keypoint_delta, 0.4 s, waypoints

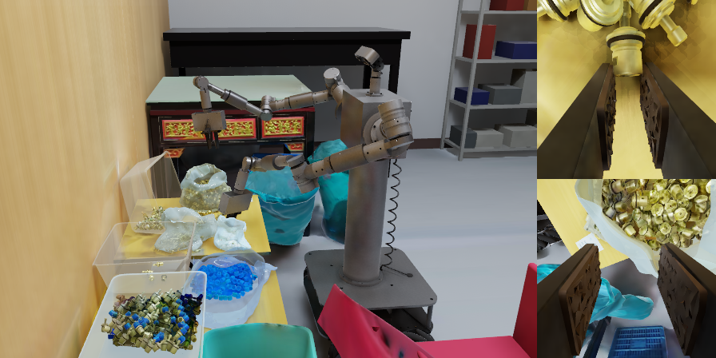R -259 617 2141, 13 99 -4, -94 13 31, 32. L -171 886 1832, -27 96 -1, 62 18 76, 13. Camera 902, 0 34 94, 100 0 0

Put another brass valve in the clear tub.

R496499498497501503506500501 L502495500491498490508503510
